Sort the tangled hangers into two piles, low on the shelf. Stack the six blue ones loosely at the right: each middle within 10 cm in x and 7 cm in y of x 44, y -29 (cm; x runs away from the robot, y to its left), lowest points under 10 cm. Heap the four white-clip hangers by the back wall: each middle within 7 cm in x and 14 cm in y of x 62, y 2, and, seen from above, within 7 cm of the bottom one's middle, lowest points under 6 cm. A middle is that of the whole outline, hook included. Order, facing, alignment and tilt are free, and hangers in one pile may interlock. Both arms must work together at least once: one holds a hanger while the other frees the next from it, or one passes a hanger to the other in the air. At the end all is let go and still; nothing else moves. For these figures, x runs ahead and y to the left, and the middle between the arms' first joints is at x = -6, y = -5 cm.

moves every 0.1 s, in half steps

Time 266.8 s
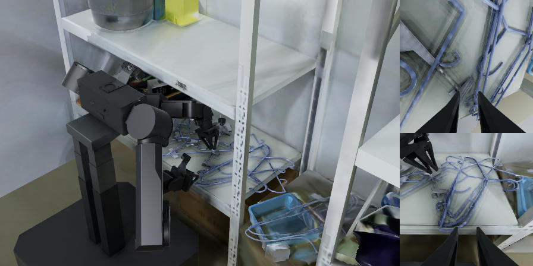C536 R498826624564541565572500430023e473797520 L514837681527590466562456435023e431797718

L435490542503488497500
L439484544504488496500
L439482538503488494500
L439486541504486496500
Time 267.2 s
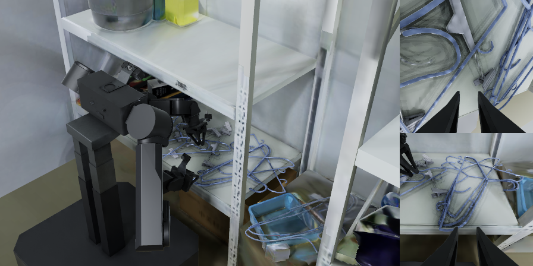C536 R498826624564541565572500430023e473797520 L501837689530591470568458440023e418799723

L436486541503488497500
L438484542504488496500
L438486545504486496500
L436486541503488497500
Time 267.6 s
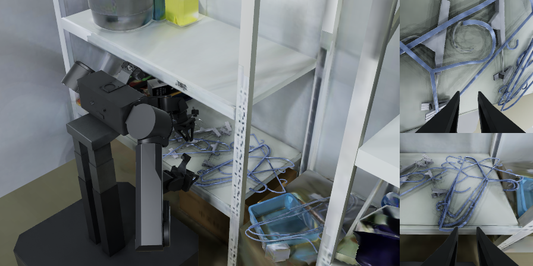C536 R498826624564541565572500430023e473797520 L488837696531591474574459446023e405801727

L438486542506486497500
L438486545506486497500
L438486542504488496500
L435488542503486497500
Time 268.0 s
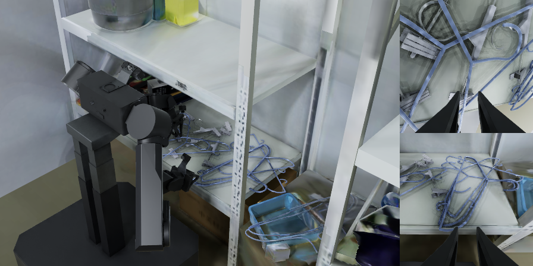C536 R498826624564541565572500430023e473797520 L476837704533592480579461453023e392801729

L435486542504486499500
L438486542506486497500
L445486538506488497500
L460488525503492497500
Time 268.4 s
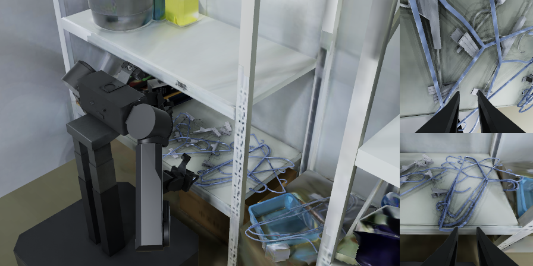C536 R498826624564541565572500430023e473797520 L464837711534593485583463459023e380800729

L473494521503494497500
L476500521503494497500
L472504520503494497500
L476502518e469506486
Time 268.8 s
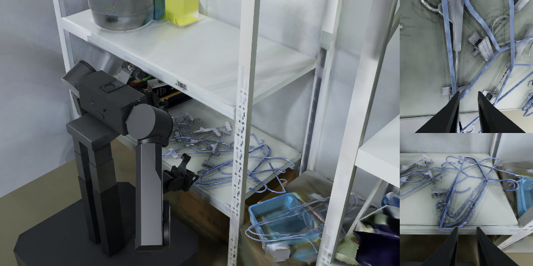C536 R498826624564541565572500430023e473797520 L459839714535593487585463462023e374801727

L482498513501496499500
L489496511
L493498510
L493502513
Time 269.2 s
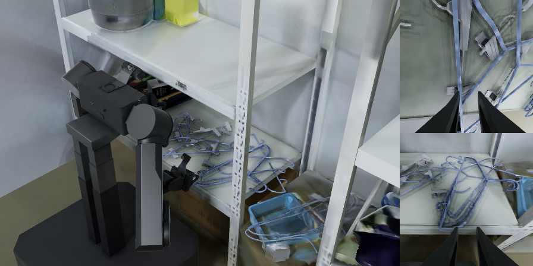C536 R498826624564541565572500430023e473797520 L458840715535593487585462463023e371802725

L493506513
L493506513
L493502513
L493502513
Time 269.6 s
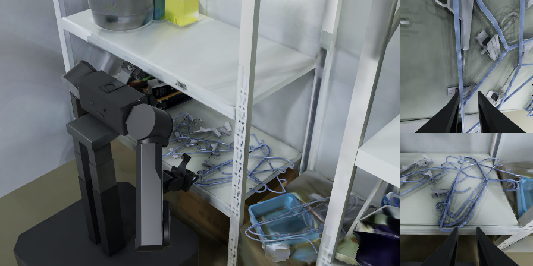C536 R498826624564541565572500430023e473797520 L457841714536592487584462462023e370803725

L494498514
L494498514
L494498514
L494498514
L497500511
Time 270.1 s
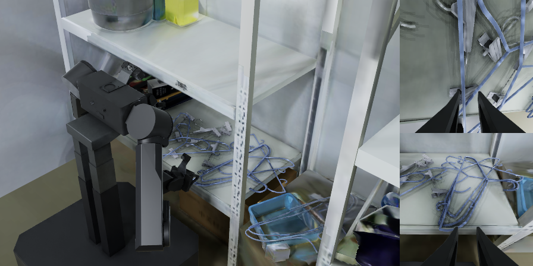C536 R498826624564541565572500430023e473797520 L457841716536593488585462463023e370802725

L499500504
hold
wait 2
L500512506501498499500
L501526510503496500500
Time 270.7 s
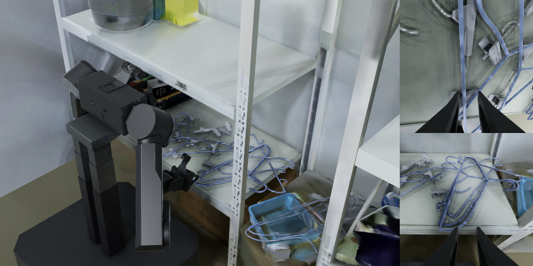C536 R498826624564541565572500430023e473797520 L457842717537592490585462463023e369803724

L503544503
L511546494
L513530490
L507512490
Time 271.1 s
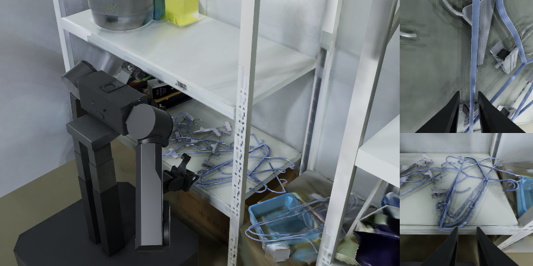C536 R498826624564541565572500430023e473797520 L457848718536593490586463464023e369805722

L503502497
L503502497
L503502497499500499477
L503502497499500499477
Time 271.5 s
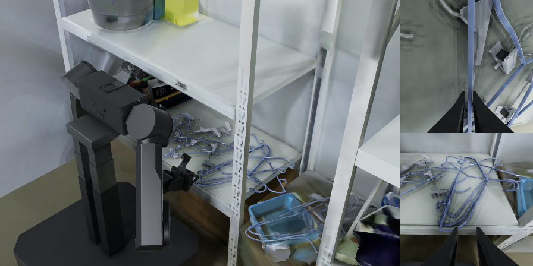C536 R498826624564541565572500430023e473797520 L458848718536593490586463464008e369805722

L503502497500498500490
L503502494
L503502494
hold
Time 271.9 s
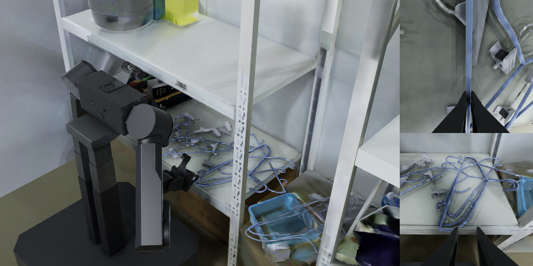C536 R498826624564541565572500430023e473797520 L458848717536593490586463465006e370806721

L499482499
L499464499
L504446501
L513432504506506494496
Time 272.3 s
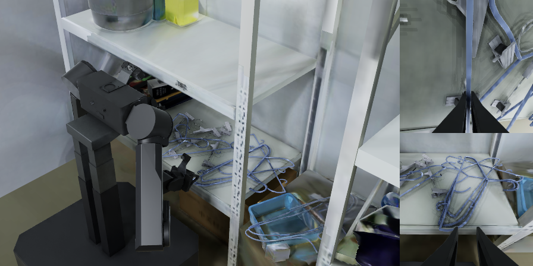C536 R498826624564541565572500430023e473797520 L457845716534593488587464467005e370805723

L508448509506504494496
L506470506506504494496e501494507
L503486500
L506488497
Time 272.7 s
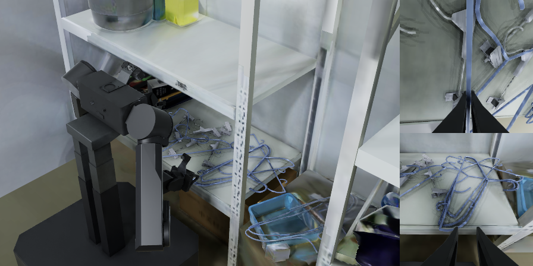C536 R498826624564541565572500430023e473797520 L458841718535593491587464466005e371803725

L503490497
L501490499
L501490499
L501492499
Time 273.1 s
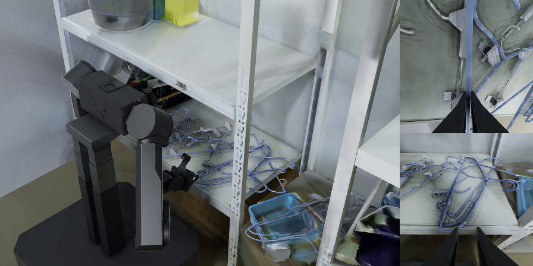C536 R498826624564541565572500430023e473797520 L458840717536593490586463465005e371803725

L501496499
hold
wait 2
L513498493
L523500486500504500496
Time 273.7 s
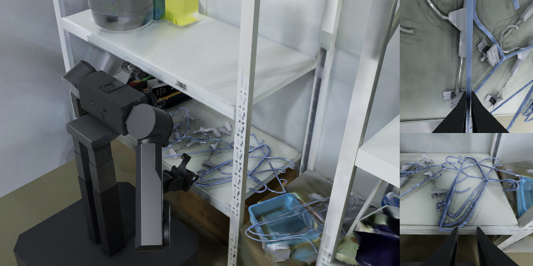C536 R498826624564541565572500430023e473797520 L458840717536593490586463465005e373803725

L544500470500510500496
L564500462503514500496
L562502466503512500496
L555508471501510504496
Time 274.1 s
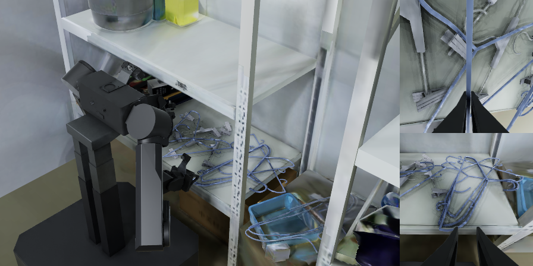C536 R498826624564541565572500430023e473797520 L469838708536592487582462457005e384804725

L555510471503510506496
L567506468503512503496
L548506478503508503496
L544510482504506504496
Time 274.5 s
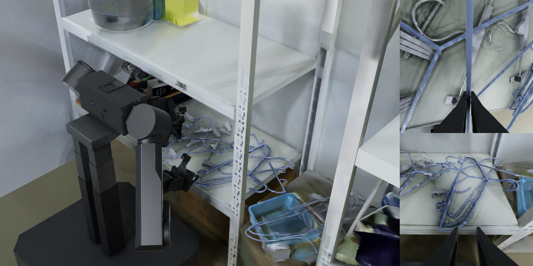C536 R498826624564541565572500430023e473797520 L479838701535592484578462451005e396804725

L551510475504510504496
L567508468503512503496
L550504476501508501496
L545508483503506503496
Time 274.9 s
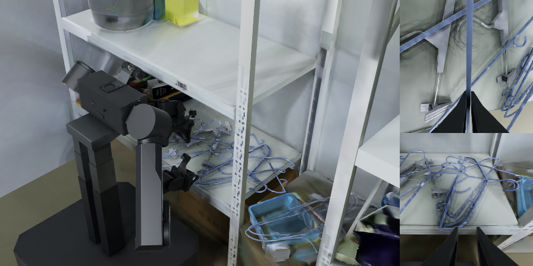C536 R498826624564541565572500430023e473797520 L489838695534592482575462446005e406804723

L551510480504508504496
L567508473504510504496
L554502475503508503496
L548508483504506504496
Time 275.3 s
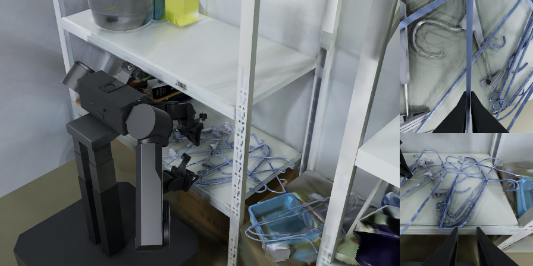C536 R498826624564541565572500430023e473797520 L500838688532593480571463440005e419802720

L554512483504506504496
L565512480504506504496
L551504478503506503496
L547508482504506504496
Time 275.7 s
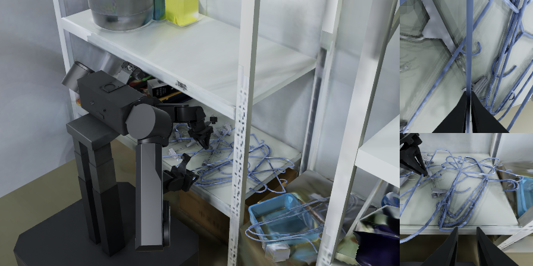C536 R498826624564541565572500430023e473797520 L510838682531593479567463436005e429800716

L555510482504508504496
L567510479504508504496
L550504479503506503496
L545510486504504504496
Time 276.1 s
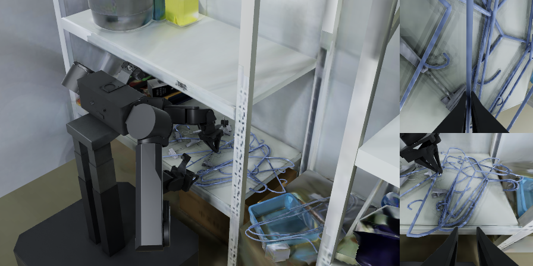C536 R498826624564541565572500430023e473797520 L520838677529593477563463431005e439797711

L550516487504506504496
L551516492504504507496
L542508483504506504496
L531516494504502504496
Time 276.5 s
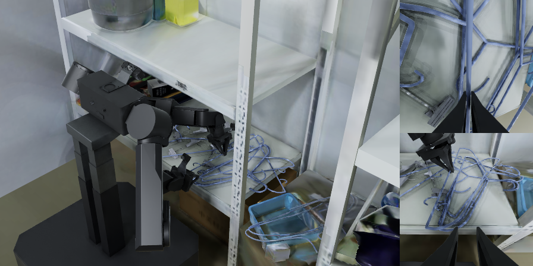C536 R498826624564541565572500430023e473797520 L529839673527593477559465428005e446794706

L521526502504500504496
L517524503
L514518500503500503496
L514516500e518482496
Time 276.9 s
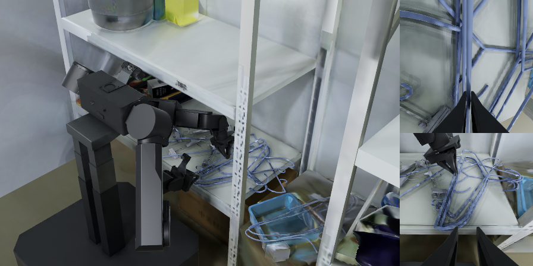C536 R498826624564541565572500430023e473797520 L532843671526593476559465427005e449793703

L511514503e517480500
L508512514507502501496
L506514509
L501520507
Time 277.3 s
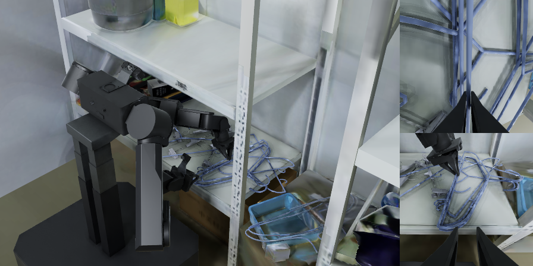C536 R498826624564541565572500430023e473797520 L533844672527593477558465426005e450792704

L500518506
L500512503
L499510501
L500508500
L499508501
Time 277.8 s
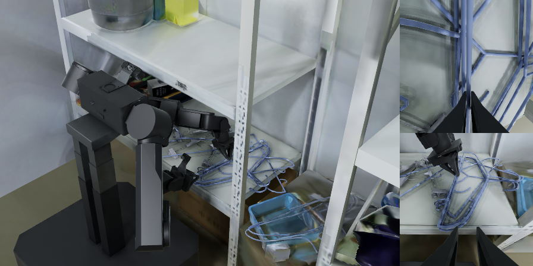C536 R498826624564541565572500430023e473797520 L534845672527594477558465426005e450792703

L499508501
L499506501
L500504503
hold
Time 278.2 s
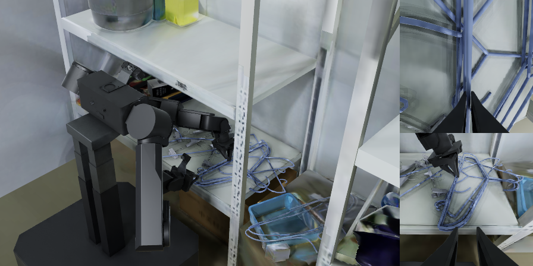C536 R498826624564541565572500430023e473797520 L533846672526594478559466426005e450792703

hold
hold
hold
L500500500500500500520
L500500500500500500520
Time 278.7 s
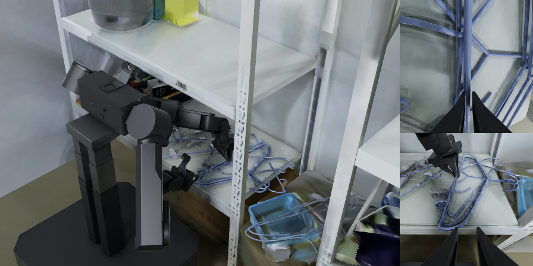C536 R498826624564541565572500430023e473797520 L533846672526594478559466426015e451792703

L500500500500500500516
hold
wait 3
L497490503
L496480504
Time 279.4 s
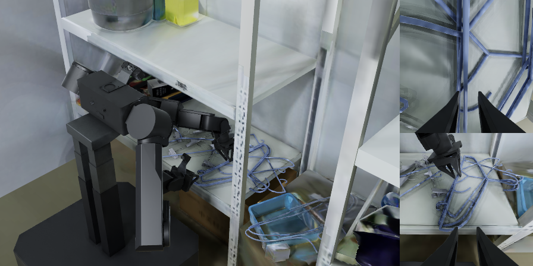C536 R498826624564541565572500430023e473797520 L533846672525594478559467427024e450791704

L486456517
L480432523
L464442541504504493500
L447464544506506494500
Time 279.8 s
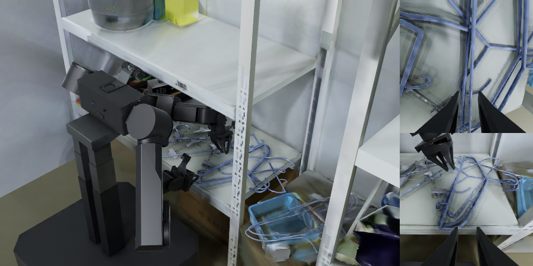C536 R498826624564541565572500430023e473797520 L527837676525594478559467426024e447790710

L448480532504506496500
L446486528503506494500
L440490528503508494500
L429496531503508497500
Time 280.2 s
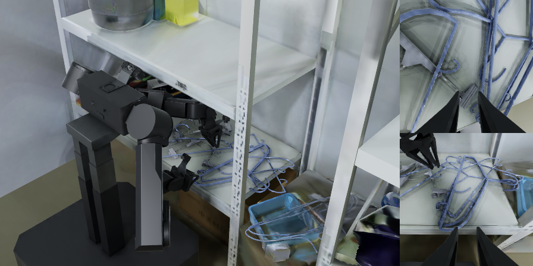C536 R498826624564541565572500430023e473797520 L517835684526594479556468424024e437790720

L425502535503506497500
L429498531503506497500
L429498528501506496500
L429498531503506494500
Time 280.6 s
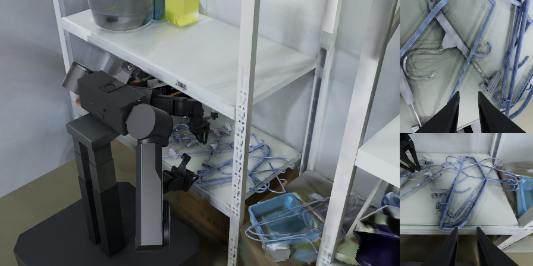C536 R498826624564541565572500430023e473797520 L504836691526595480554469422024e424791728

L426498531503506497500e426494539
L428496532503506497500e428488538
L431492532503508497500
L429492531503506497500
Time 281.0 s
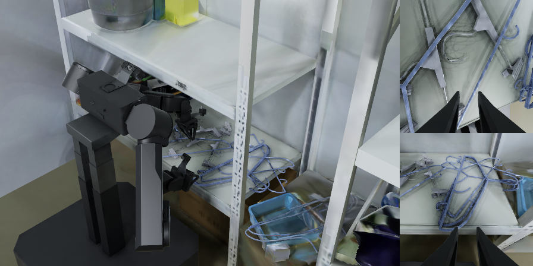C536 R498826624564541565572500430023e473797520 L491836699526595481551470419024e410789734

L426498528501504496500
L428498527500506497500
L431496529500504497500
L440492531503504497500
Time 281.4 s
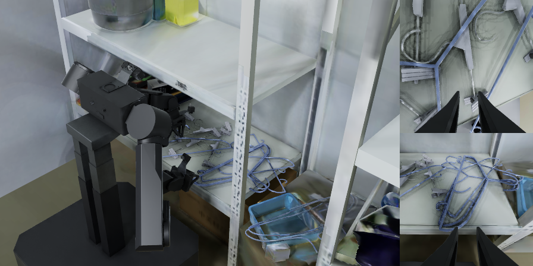C536 R498826624564541565572500430023e473797520 L477837705526595482548471417024e396787738

L455494517
L467502510
L473508507
L470512507500502497500
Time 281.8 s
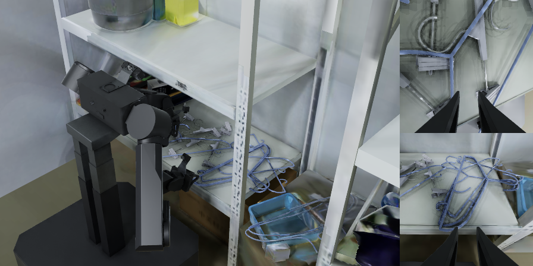C536 R498826624564541565572500430023e473797520 L472839708526595482547471417024e389786739

L472508511
L479504507
L486498503
L489502500
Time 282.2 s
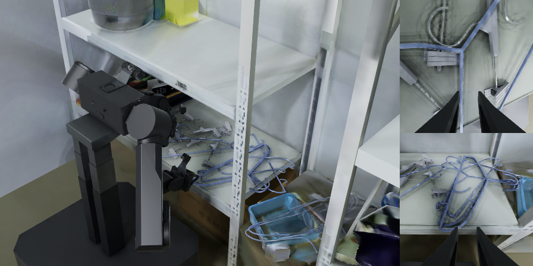C536 R498826624564541565572500430023e473797520 L469841710526595482547471416024e385786739

L492506500
L492510500
L492512503
L493508504
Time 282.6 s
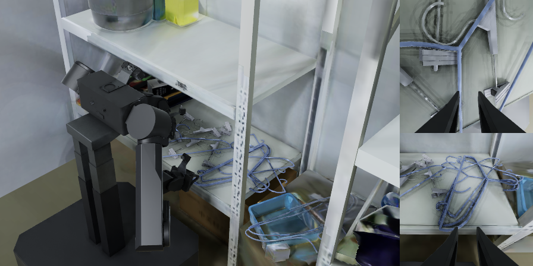C536 R498826624564541565572500430023e473797520 L469843708527594481545470416024e384787739

L493504507
L494502508
L494502508
L494502508
L494502508
L494502508
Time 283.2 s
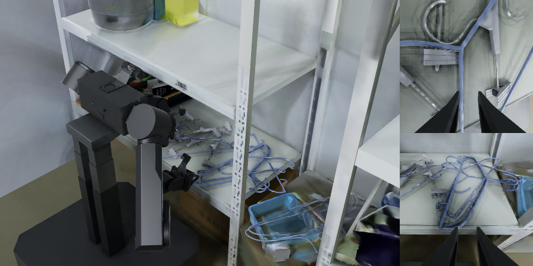C536 R498826624564541565572500430023e473797520 L468843709527594481546470416024e383787739

L496500504
hold
hold
hold
L497514503
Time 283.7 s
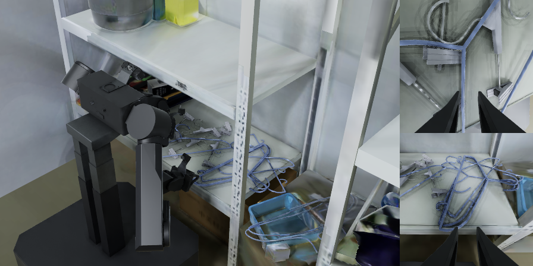C536 R498826624564541565572500430023e473797520 L468843709528594481545470416024e383787738

L496528507
L496544504
L500548500
L501530493
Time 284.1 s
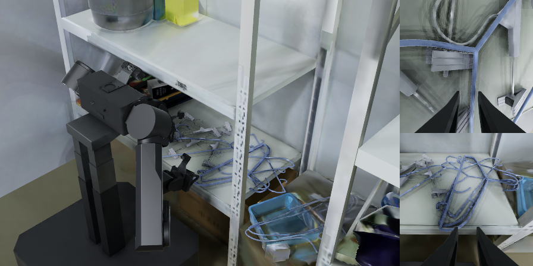C536 R498826624564541565572500430023e473797520 L467850711528594482547471417024e382789737

L503514492
L507502490
L506502492
L504502493500502497477
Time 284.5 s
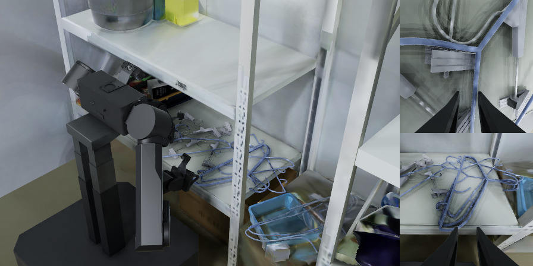C536 R498826624564541565572500430023e473797520 L467851711528594482547470417017e382790737

L504502493500502497477
L501504493500502500490
L500502494
L500502494
